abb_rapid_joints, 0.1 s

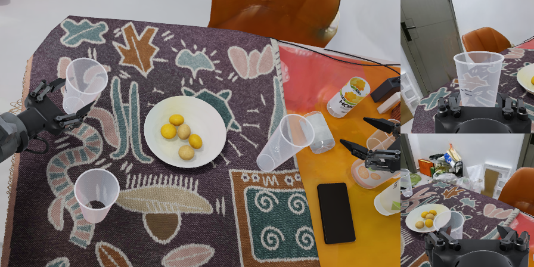R joints 10 0 -83 103 70 12 -12, 489 -321 231, 71 50 -50, 57 -82 1, 88. L joints 39 -63 -13 -52 -8 -17 41, 640 211 105, 71 -64 -29, -70 -68 -20, 66. Camera 153 212 865, 44 -28 -85, -12 -96 25
T_ROB_R: MoveAbsJ [9.8,0.0,-82.8,103.2,70.1,11.6,-12.1], vmax, fine, tool0;
T_ROB_R: g_MoveTo 88.1;
T_ROB_L: MoveAbsJ [39.5,-62.6,-13.3,-51.7,-7.7,-17.2,40.6], vmax, fine, tool0;
T_ROB_L: g_MoveTo 65.8;

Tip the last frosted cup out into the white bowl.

T_ROB_R: g_MoveTo 89.4;
T_ROB_L: MoveAbsJ [36.8,-64.0,-15.6,-43.5,-13.8,-18.1,46.5], vmax, fine, tool0;
T_ROB_L: g_MoveTo 60.2;
